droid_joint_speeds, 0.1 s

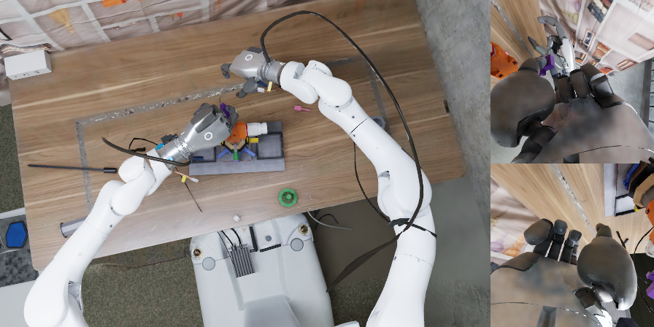R joints 23 -35 -82 -63 -5 17 30, 708 -39 237, -3 22 -98, -95 -31 -4, 49, tips -55 -130 241, -52 -191 240, -11 -127 172, 11 -127 167, 23 -134 139. L joints -21 60 88 -106 59 -8 23, 608 6 330, 78 -27 -57, 21 -74 64, 9, tips -65 154 216, -67 174 219, -32 148 127, -13 151 125, 2 166 111. Camera 290 20 1384, 16 -3 -99, -21 -98 0

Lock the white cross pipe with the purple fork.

[0.00, 0.00, 0.00, 0.00, 0.00, 0.00, 0.00, 0.48, 0.000, 0.000, 0.000, 0.000, 0.000, 0.000, 0.000, 0.000, 0.000, 0.000, 0.000, 0.000, 0.000, 0.000, 0.000, -0.14, 0.10, 0.02, -0.31, 0.57, 0.00, -0.17, 1.00, 0.000, 0.000, 0.000, 0.000, 0.000, 0.000, 0.000, 0.000, 0.000, 0.000, 0.000, 0.000, 0.000, 0.000, 0.000]
